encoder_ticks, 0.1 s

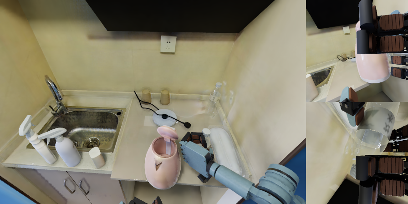R joints 124 -65 -128 -111 30 49 -81, 421 -208 160, 66 -75 -9, -75 -65 -9, 57, tips -75 -69 112, -89 -142 119, -61 -144 115, -14 -81 60, 6 -92 53. L joints -56 -83 -70 122 -67 -60 -10, 225 60 111, 97 15 -17, 17 -98 8, 94, tips -76 62 115, -96 168 113, -72 181 110, -12 82 60, 8 92 53. Torso joints 191. Base. Camera 57 1 686, 78 0 -63, 0 -100 0
3455,1310,592,783,2388,2603,1130,57,-75,-69,112,-89,-142,119,-61,-144,115,-14,-81,60,6,-92,53,1408,1106,1247,3438,1287,1366,1937,94,-76,62,115,-96,168,113,-72,181,110,-12,82,60,8,92,53,191,0,0,2048

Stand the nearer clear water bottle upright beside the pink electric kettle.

3450,1311,584,794,2382,2585,1131,46,-75,-69,112,-89,-142,119,-61,-145,116,-14,-81,61,6,-92,53,1408,1106,1247,3438,1287,1366,1937,96,-75,63,115,-95,168,113,-71,180,110,-12,82,60,8,92,53,191,0,0,2048
